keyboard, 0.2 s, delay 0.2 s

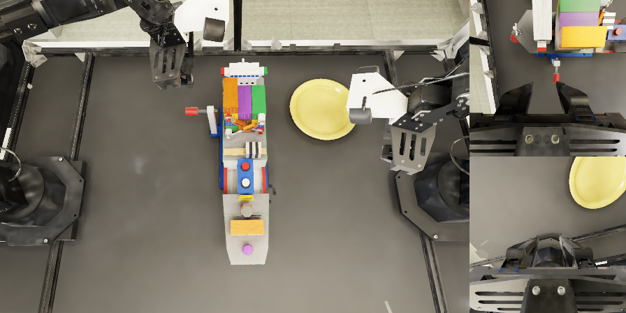R 280 501 187, 0 100 0, 29 0 96, 41. L -88 468 324, 27 96 1, 0 1 -100, 40. Camera 684, -1 95 32, 100 1 0

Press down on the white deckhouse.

R> x1 L> a6
